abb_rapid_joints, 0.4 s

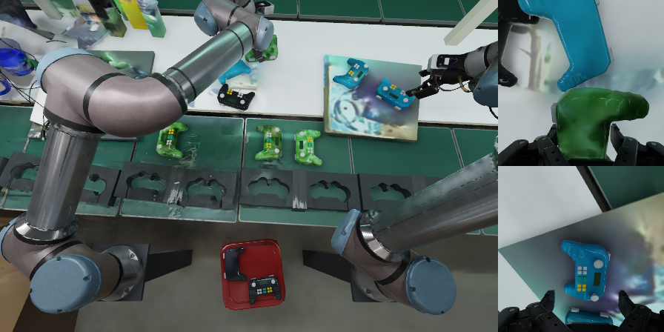R joints 51 -72 106 -133 -66 -90, 615 -581 133, 37 24 -90, -78 61 -16, 88. L joints 56 -32 42 -114 -105 48, 790 -45 99, 4 -34 -94, 99 13 -1, 72. Camera 85 0 757, 33 0 -94, 0 -100 0
T_ROB_R: MoveAbsJ [51.4,-71.8,105.9,-133.0,-66.0,-90.0], vmax, fine, tool0;
T_ROB_R: g_MoveTo 87.6;
T_ROB_L: MoveAbsJ [56.4,-31.9,42.4,-113.8,-105.1,48.1], vmax, fine, tool0;
T_ROB_L: g_MoveTo 71.9;

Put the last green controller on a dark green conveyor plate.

T_ROB_L: MoveAbsJ [54.7,-48.1,70.8,-125.7,-105.6,49.9], vmax, fine, tool0;
T_ROB_L: g_MoveTo 31.4;
